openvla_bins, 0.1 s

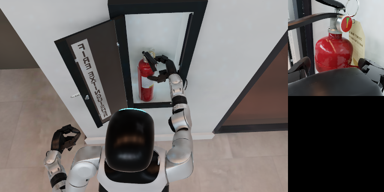R 33 -132 993, -97 -12 22, 20 -88 43, 88, tips -18 31 133, -19 134 128, -48 46 58. L -273 158 919, 94 -29 16, -33 -83 46, 0, tips -1 79 122, 0 84 127, 45 45 60. Camera 1743, 0 -51 -86

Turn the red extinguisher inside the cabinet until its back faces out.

128 128 127 128 128 128 254 128 128 128 128 128 128 128 128 128 128 128 128 128 128 128 0 128 128 128 128 128 128 128 128 128
